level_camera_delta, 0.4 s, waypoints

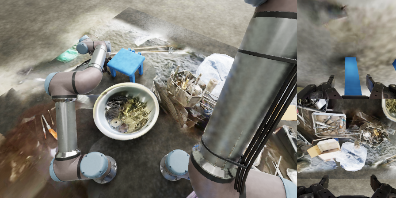R 410 253 381, 27 87 41, -83 0 56, 88. L -291 916 833, 58 74 -32, 48 0 88, 70. Camera 974, 1 85 52, 100 -1 0

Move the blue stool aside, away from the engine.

L501499500500500499436
